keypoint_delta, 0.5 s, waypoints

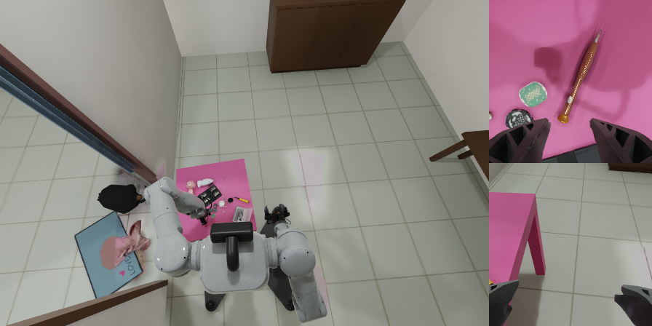R 159 1292 265, -12 59 80, 99 -1 16, 79. L -291 1400 231, 1 100 1, -95 1 -31, 31. Camera 1475, -2 92 40, 100 2 0

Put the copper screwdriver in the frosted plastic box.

L498524501501499516497500480
